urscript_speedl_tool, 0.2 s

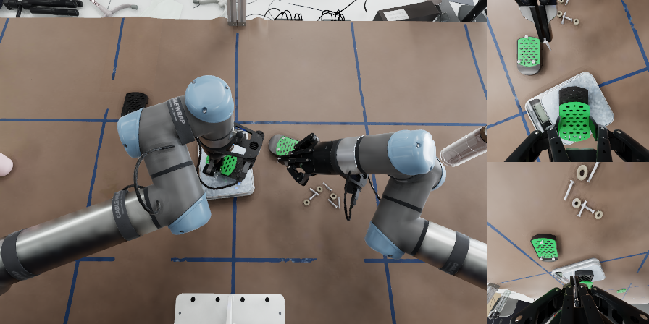R 110 680 246, -61 76 23, -35 -1 -94, 6. L -50 715 257, 1 100 0, -35 0 -94, 60. Camera 786, 1 94 33, 100 -1 0

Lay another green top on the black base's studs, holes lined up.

speedl(in_tool([0.000, 0.000, 0.000, 0.00, 0.00, 0.00]), a=5) # right
rq_move(255) # right
speedl(in_tool([0.000, 0.000, 0.000, 0.00, 0.00, 0.00]), a=5) # left
rq_move(111) # left
